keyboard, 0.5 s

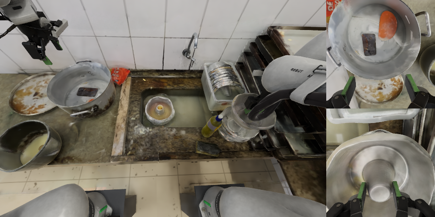R 424 496 299, 0 100 -1, 100 0 5, 51. L -440 393 479, -1 100 0, -5 0 -100, 90. Camera 864, 4 86 52, 100 -5 0

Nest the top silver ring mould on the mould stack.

R> a1 f58 x30
